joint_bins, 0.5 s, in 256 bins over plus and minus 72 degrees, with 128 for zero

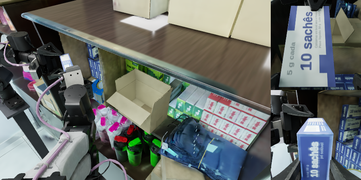R joints 43 34 2 39 -23 3, 152 -82 242, 41 91 11, 91 -41 0, 32. L joints -43 57 15 39 26 90, 186 35 242, 35 -94 -4, -3 3 -100, 90. Camera -81 -580 611, 58 50 -65, 64 -77 -1

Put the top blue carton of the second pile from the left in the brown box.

128 127 129 124 128 127 80 126 134 130 130 127 128 241
